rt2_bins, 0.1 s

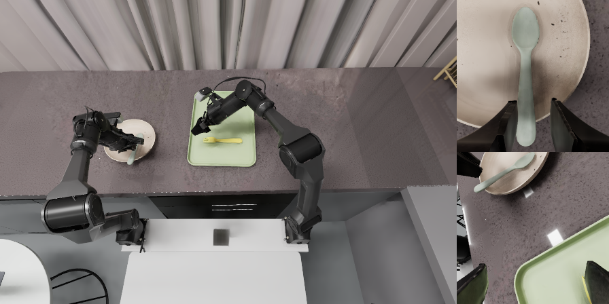R 313 51 123, -9 72 -68, 79 -36 -49, 79. L 247 305 81, 22 -8 -97, -3 -100 8, 27. Camera -187 -39 829, 49 -1 -87, -1 -100 1

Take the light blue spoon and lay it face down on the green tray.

0 128 128 128 128 128 128 51 128 127 128 128 128 128 183
